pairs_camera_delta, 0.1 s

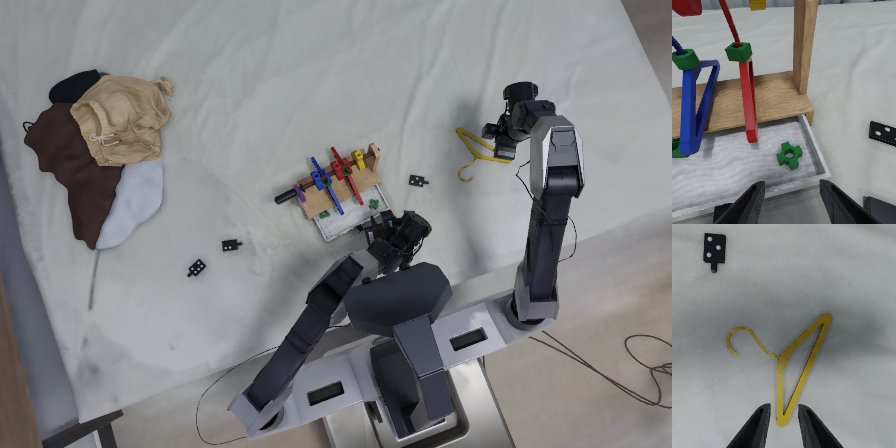R 436 -213 1226, -1 9 100, 17 -98 9, 21. L 123 -18 1248, -18 -51 84, 96 -26 5, 40. Camera 1302, 0 -15 -99

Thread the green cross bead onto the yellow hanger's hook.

R: position x=+18 y=+6 z=+32 rotation rx=-2.8 ry=+0.3 rz=-1.5 grip=+1 | L: position x=+0 y=-3 z=+3 rotation rx=+0.4 ry=+0.3 rz=-0.4 grip=+1
